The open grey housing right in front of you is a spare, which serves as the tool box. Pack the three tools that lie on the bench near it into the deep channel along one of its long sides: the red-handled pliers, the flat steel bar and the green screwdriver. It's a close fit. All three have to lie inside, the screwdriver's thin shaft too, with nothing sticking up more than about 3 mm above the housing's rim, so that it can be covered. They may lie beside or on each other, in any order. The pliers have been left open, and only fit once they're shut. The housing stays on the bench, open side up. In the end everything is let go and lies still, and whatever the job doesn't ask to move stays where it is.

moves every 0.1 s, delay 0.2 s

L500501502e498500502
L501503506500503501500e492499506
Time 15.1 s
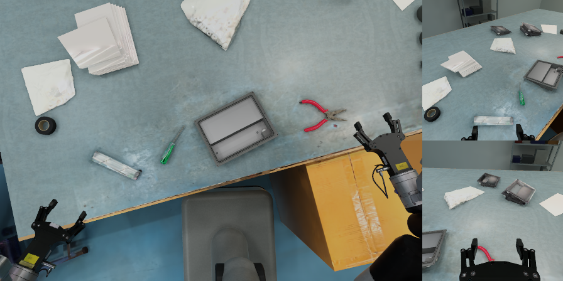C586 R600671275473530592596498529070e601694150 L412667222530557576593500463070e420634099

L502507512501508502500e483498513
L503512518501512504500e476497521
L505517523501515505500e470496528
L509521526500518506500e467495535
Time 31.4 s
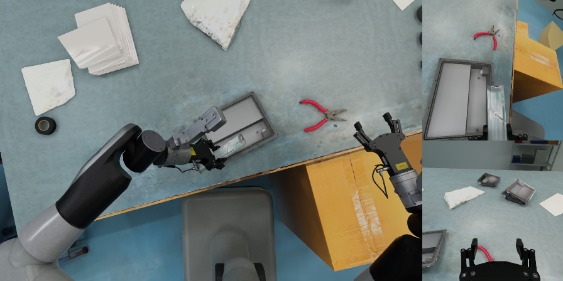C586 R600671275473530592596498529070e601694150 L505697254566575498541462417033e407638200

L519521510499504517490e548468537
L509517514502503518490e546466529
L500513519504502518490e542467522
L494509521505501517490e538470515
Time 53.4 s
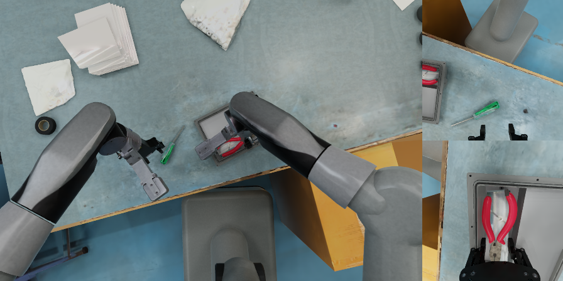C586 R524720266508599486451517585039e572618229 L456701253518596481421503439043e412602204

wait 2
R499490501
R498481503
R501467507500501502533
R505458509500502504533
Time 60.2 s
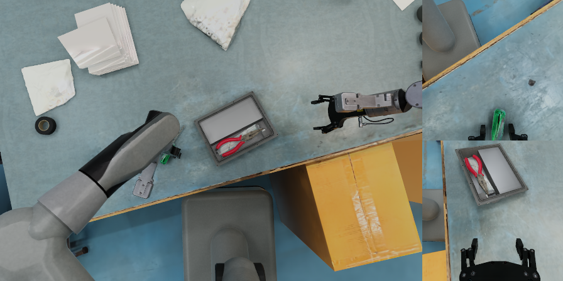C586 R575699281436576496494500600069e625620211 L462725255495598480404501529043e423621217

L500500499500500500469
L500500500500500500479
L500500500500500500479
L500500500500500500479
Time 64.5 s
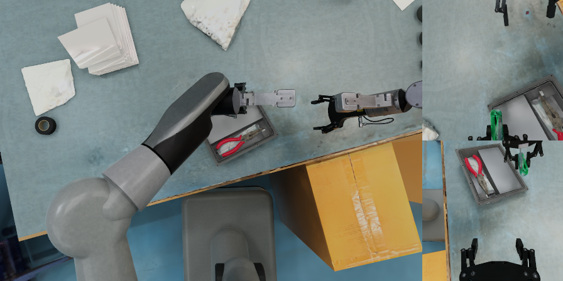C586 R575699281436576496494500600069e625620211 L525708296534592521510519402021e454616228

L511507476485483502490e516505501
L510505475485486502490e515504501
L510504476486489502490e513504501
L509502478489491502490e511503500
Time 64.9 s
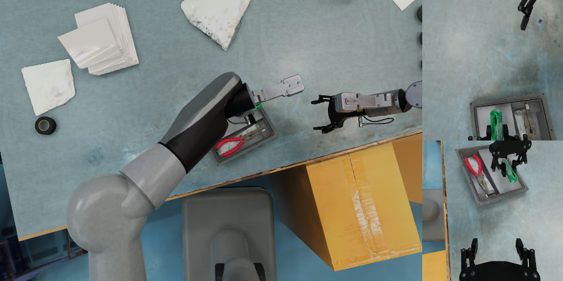C586 R575699281436576496494500600069e625620211 L528711287527596508536498407021e461618229

L508501481491493501490e508502500
L506501486493496501490e506502500
L504501492496498501490e505502500
L503500496e502501500
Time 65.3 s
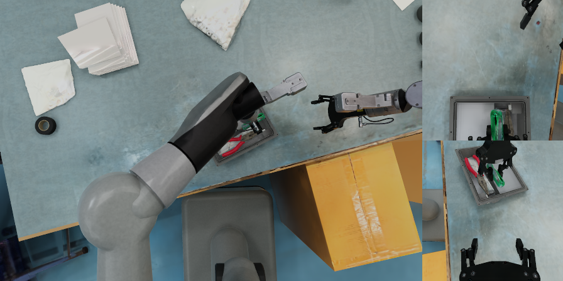C586 R575699281436576496494500600069e625620211 L531711279525597496547484413021e464619229

L502500499
hold
hold
hold
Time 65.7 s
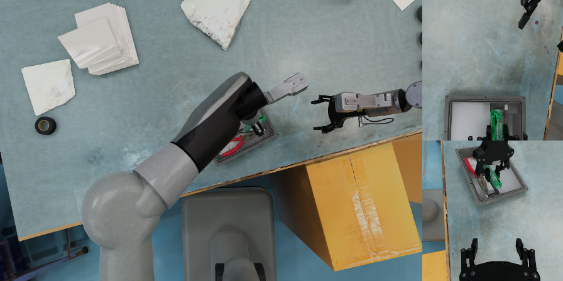C586 R575699281436576496494500600069e625620211 L532711277524597494549483414021e465619229

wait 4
L500502500
L500504499
L500505499
L500504498
L500504499
L500503499
L500502499
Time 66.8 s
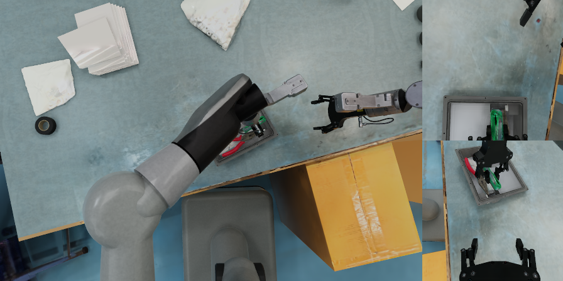C586 R575699281436576496494500600069e625620211 L532713277524597494549483414021e466620229

L500503499
L500504499e501496500
L500504499e501495500
L499503500
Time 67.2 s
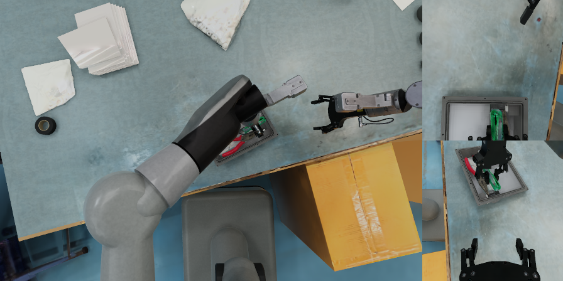C586 R575699281436576496494500600069e625620211 L532714277524597494549483414021e466621229

L499502500
L500503499500500499490
L500504499
L499503499
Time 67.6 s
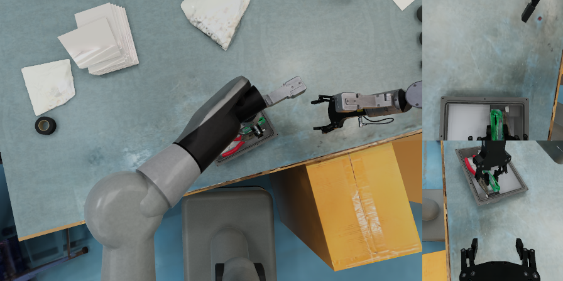C586 R575699281436576496494500600069e625620211 L532715277524597494549483414021e466620229

hold
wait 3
L500500500500500500514
L500500500500500500507
L500500500500501500505
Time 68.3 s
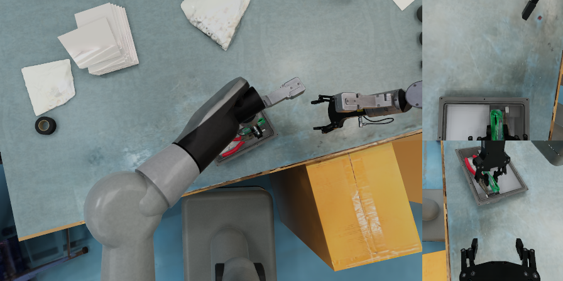C586 R575699281436576496494500600069e625620211 L532716276525597494548482414021e466621229

hold
hold
hold
L498494500501500500532
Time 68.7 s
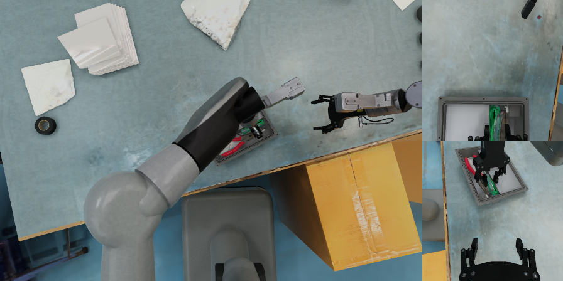C586 R575699281436576496494500600069e625620211 L532717276525597494548482414028e466621229

L497489499501500500532
L496485498500500500522
L496485498499500500505
L496485498
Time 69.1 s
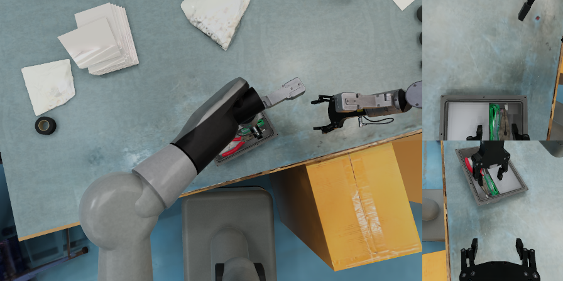C586 R575699281436576496494500600069e625620211 L531715276525597495548483414054e465619229

L495485497
L497490498
L495492498e495486498
L492491495e493484497
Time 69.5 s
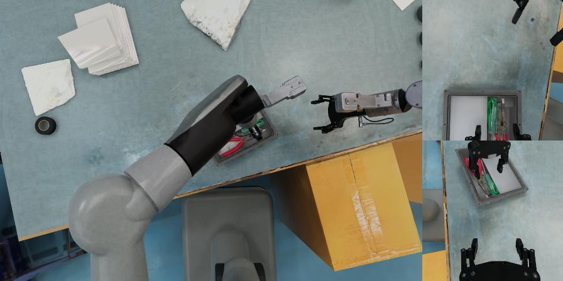C586 R575699281436576496494500600069e625620211 L530708275525597494548483414059e462615229

L488489496
L488489496
L489490495
L489489495
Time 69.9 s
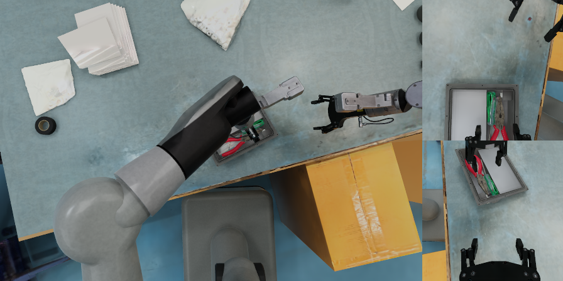C586 R575699281436576496494500600069e625620211 L527705274525597494548483414059e459610228

L492492496e494485496
L496495498e499489497
L498499499
L501500498
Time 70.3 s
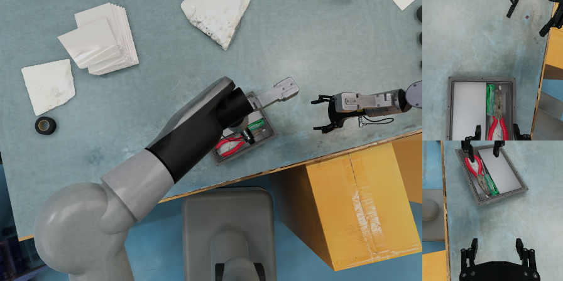C586 R575699281436576496494500600069e625620211 L523701272525597494548482414059e456606227

hold
hold
hold
hold
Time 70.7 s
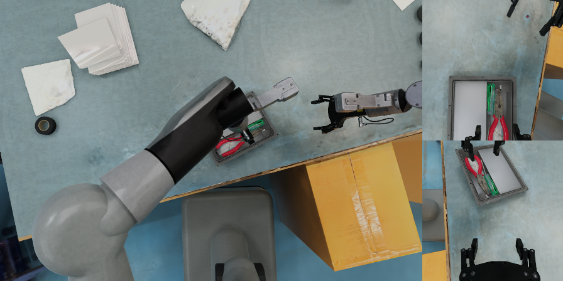C586 R575699281436576496494500600069e625620211 L523701272525597494548483414059e456605226

hold
hold
hold
hold
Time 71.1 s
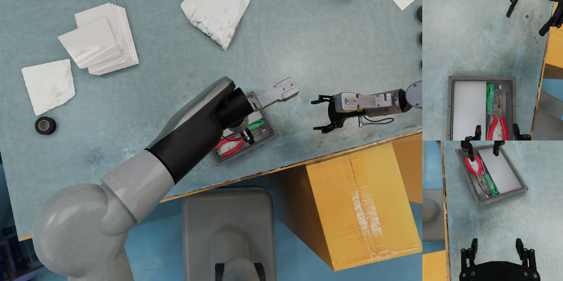C586 R575699281436576496494500600069e625620211 L523701272525597494548482414059e456605226

hold
hold
hold
hold
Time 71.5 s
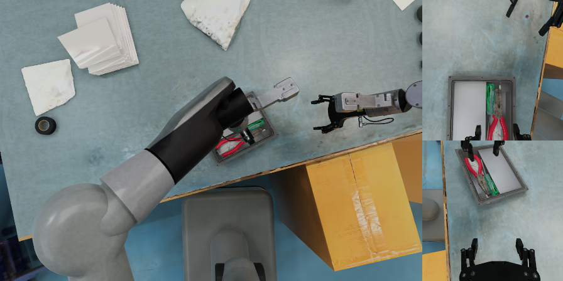C586 R575699281436576496494500600069e625620211 L523701272525597494548482414059e456605226

done
